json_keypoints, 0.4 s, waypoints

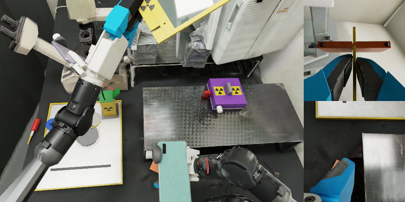R 144 -73 143, 22 45 -87, 97 -18 15, 68. L 448 -39 558, 71 -53 46, -31 35 88, 5. Camera -3 10 856, 50 -12 -86, -14 -99 6
{"right": {"points": [117.7, -127.2, 246.6, 101.0, -65.4, 136.0, 186.3, -81.0, 149.2]}, "left": {"points": [362.1, 23.9, 502.4, 443.9, -34.8, 568.9, 451.8, -43.5, 546.8]}}

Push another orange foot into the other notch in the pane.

{"right": {"points": [118.4, -145.6, 206.3, 96.2, -85.9, 95.4, 179.8, -115.8, 98.1]}, "left": {"points": [358.6, 27.5, 511.9, 440.6, -30.5, 578.4, 447.0, -37.9, 561.0]}}
